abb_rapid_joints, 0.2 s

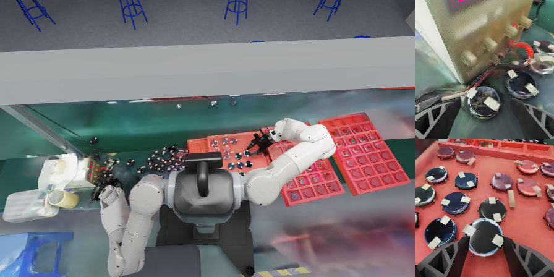R joints 26 -31 -77 -86 51 -41 51, 297 -276 102, -21 68 -71, 95 30 0, 37. L joints 145 -69 -129 -113 -62 25 25, 166 577 36, 48 52 -71, 74 -68 0, 57. Camera -195 0 1253, 46 -3 -89, -6 -100 0
T_ROB_R: MoveAbsJ [26.1,-31.5,-77.3,-85.5,51.3,-41.0,51.4], vmax, fine, tool0;
T_ROB_R: g_MoveTo 37.5;
T_ROB_L: MoveAbsJ [145.5,-68.9,-129.0,-113.0,-62.3,24.7,24.8], vmax, fine, tool0;
T_ROB_L: g_MoveTo 57.2;

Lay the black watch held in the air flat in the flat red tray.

T_ROB_R: g_MoveTo 0.0;
T_ROB_L: MoveAbsJ [145.4,-69.1,-128.8,-112.8,-62.4,24.7,25.5], vmax, fine, tool0;
T_ROB_L: g_MoveTo 57.8;
